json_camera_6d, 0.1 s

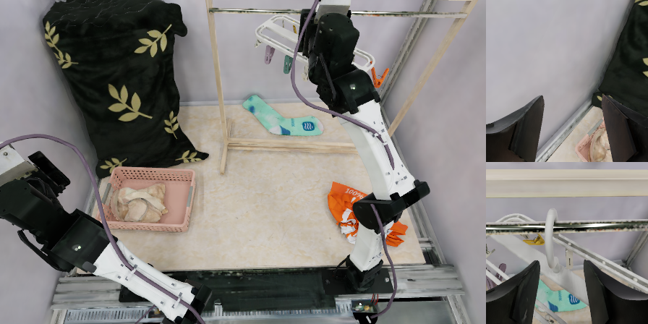R 182 -314 695, 13 -84 52, 99 8 -11, 49. L -450 25 605, -68 -59 43, 73 -57 37, 62. Camera 932, -2 -56 -83
{"right": {"position": [0.182, -0.314, 0.695], "rotation": [-0.051, -0.530, -0.846, 0.991, 0.080, -0.110], "gripper": 0.049}, "left": {"position": [-0.450, 0.025, 0.605], "rotation": [-0.024, -0.565, -0.825, 0.730, -0.574, 0.372], "gripper": 0.062}}

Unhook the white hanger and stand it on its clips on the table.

{"right": {"position": [0.176, -0.319, 0.712], "rotation": [-0.050, -0.547, -0.835, 0.992, 0.072, -0.106], "gripper": 0.048}, "left": {"position": [-0.450, 0.025, 0.605], "rotation": [-0.024, -0.565, -0.825, 0.730, -0.574, 0.372], "gripper": 0.062}}
